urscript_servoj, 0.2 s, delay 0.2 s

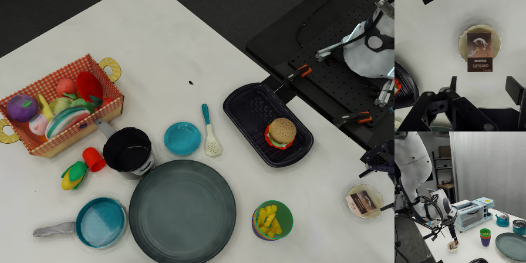R joints 8 -1 25 -155 -32 161 84, 362 233 121, 20 -6 -98, 37 93 2, 72. Camera 764 124 756, -30 -34 -89, -76 65 1
servoj([0.1402, -0.0117, 0.4295, -2.7099, -0.5507, 2.8091, 1.4582])
rq_move(47)

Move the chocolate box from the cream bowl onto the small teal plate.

servoj([0.1503, 0.0192, 0.4294, -2.6811, -0.5881, 2.7812, 1.5038])
rq_move(45)
